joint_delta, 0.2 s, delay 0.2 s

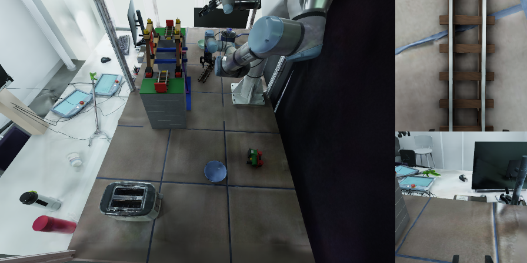R joints 73 -110 134 -224 -100 222, 437 -701 332, 82 10 -57, 13 -99 1, 32. L joints -17 -177 -38 -100 -101 31, 347 -267 58, 0 1 -100, -94 34 0, 76. Camera 384 1118 1019, 2 -57 -82, -100 -5 1

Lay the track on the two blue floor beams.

R500500500500500500501 L505479577440504496501
